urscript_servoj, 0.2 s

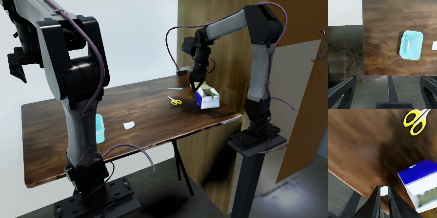R joints 11 95 70 -58 -3 -34, 310 -241 123, 10 8 -99, 70 -71 2, 10. L joints 12 74 90 -79 5 12, 272 353 308, 44 0 -90, -1 -100 0, 89. Camera -462 357 549, 76 -43 -48, -49 -87 0
servoj([0.1879, 1.6547, 1.2198, -1.0205, -0.0582, -0.5932]) # right
rq_move(227) # right
servoj([0.2095, 1.2986, 1.5622, -1.3852, 0.0949, 0.2054]) # left
rq_move(1) # left

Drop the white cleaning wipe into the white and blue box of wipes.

servoj([0.0703, 1.7009, 1.2905, -1.0755, -0.1048, -0.8129]) # right
rq_move(241) # right
